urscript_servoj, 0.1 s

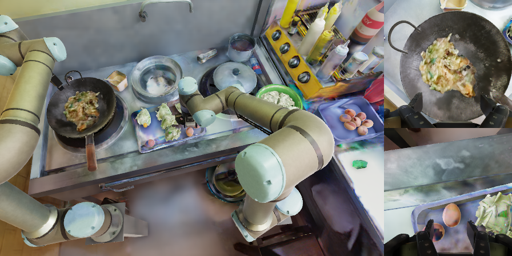R joints 113 -78 113 -125 -90 25, 411 -48 103, 0 0 -100, 2 100 0, 53. L joints 94 -76 82 -96 -90 -135, 577 549 291, 0 -1 -100, -64 -77 0, 87. Camera -105 -26 1051, 47 -3 -88, -9 -100 -2
servoj([1.9772, -1.3600, 1.9781, -2.1885, -1.5776, 0.4351]) # right
rq_move(100) # right
servoj([1.6480, -1.3342, 1.4290, -1.6744, -1.5729, -2.3618]) # left
rq_move(2) # left

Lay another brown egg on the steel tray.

servoj([1.8974, -1.5074, 1.9832, -2.0564, -1.5813, 0.3553]) # right
rq_move(101) # right
rq_move(0) # left
